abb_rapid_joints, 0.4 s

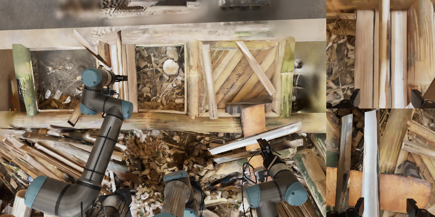R joints 3 -90 122 -117 -70 -4, 248 -605 295, 34 11 -94, 93 10 35, 72. L joints 64 -50 79 -119 -90 -14, 703 21 201, 0 0 -100, 20 98 0, 83. Camera 586 -403 1446, -7 17 -98, -21 -97 -15
T_ROB_R: MoveAbsJ [3.4,-90.1,121.8,-116.6,-70.1,-4.0], vmax, fine, tool0;
T_ROB_R: g_MoveTo 71.7;
T_ROB_L: MoveAbsJ [64.0,-49.8,79.0,-119.3,-89.9,-13.9], vmax, fine, tool0;
T_ROB_L: g_MoveTo 83.5;

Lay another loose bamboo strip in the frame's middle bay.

T_ROB_R: g_MoveTo 72.1;
T_ROB_L: MoveAbsJ [64.3,-50.2,79.4,-119.4,-89.9,-13.0], vmax, fine, tool0;
T_ROB_L: g_MoveTo 84.2;
